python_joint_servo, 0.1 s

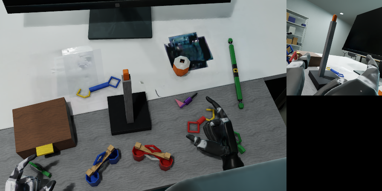R joints 1 1 2 -3 5 -21 3, 396 -123 148, 49 79 37, 77 -59 24, 95, tips 3 63 175, 4 179 178, -7 91 119, -27 92 121, -46 95 119. L joints 8 15 21 -15 -27 -2 -24, 335 266 168, 33 -84 43, 88 43 17, 63, tips 13 89 166, 15 174 169, 22 103 108, 41 105 108, 58 110 104. Camera 107 80 868, 47 -10 -88, -20 -98 0
right.servo_j([0.020, 0.021, 0.033, -0.050, 0.084, -0.367, 0.052])
right.gripper.move(0.095)
right.move_thumb(0.003, 0.063, 0.175)
right.move_index(0.004, 0.179, 0.178)
right.move_middle(-0.007, 0.091, 0.119)
right.move_ring(-0.027, 0.092, 0.121)
right.move_little(-0.046, 0.095, 0.119)
left.servo_j([0.136, 0.258, 0.369, -0.253, -0.478, -0.042, -0.412])
left.gripper.move(0.063)
left.move_thumb(0.013, 0.089, 0.166)
left.move_index(0.015, 0.174, 0.169)
left.move_middle(0.022, 0.103, 0.108)
left.move_ring(0.041, 0.105, 0.108)
left.move_little(0.058, 0.110, 0.104)

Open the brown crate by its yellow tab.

left.servo_j([0.096, 0.365, 0.371, -0.230, -0.307, -0.139, -0.454])
